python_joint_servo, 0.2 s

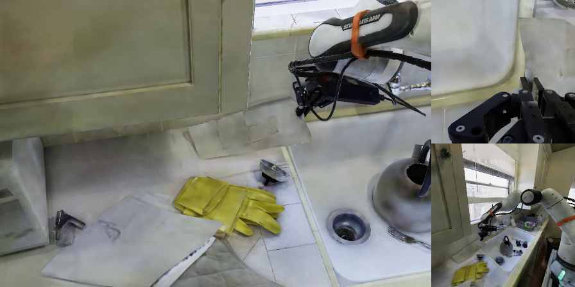R joints 7 43 7 -93 23 146 -10, 705 211 94, 12 34 -93, -8 94 33, 9. Camera -137 537 937, 67 -9 -74, -14 -99 0
arm.servo_j([0.122, 0.758, 0.124, -1.630, 0.396, 2.546, -0.177])
arm.gripper.move(0.009)

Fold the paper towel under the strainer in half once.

arm.servo_j([0.113, 0.697, 0.134, -1.697, 0.413, 2.546, -0.182])
arm.gripper.move(0.000)
